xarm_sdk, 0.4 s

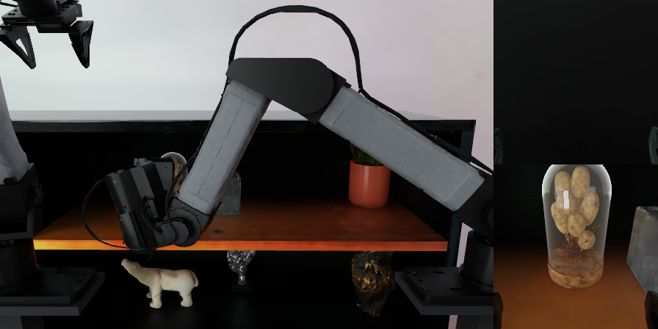R 259 167 262, 99 6 -8, 6 -100 2, 98. L 272 355 537, 46 -1 -89, -1 -100 0, 98. Camera -415 5 494, 98 0 -22, 0 -100 0
right.set_servo_cartesian([258.5, 167.2, 262.0, 167.8, -85.1, 15.5])
right.set_gripper_position(850)
left.set_servo_cartesian([272.1, 354.7, 536.6, 179.7, -27.4, -0.5])
left.set_gripper_position(850)

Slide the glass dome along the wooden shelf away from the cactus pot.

right.set_servo_cartesian([273.2, 168.8, 258.6, 155.8, -86.7, 24.1])
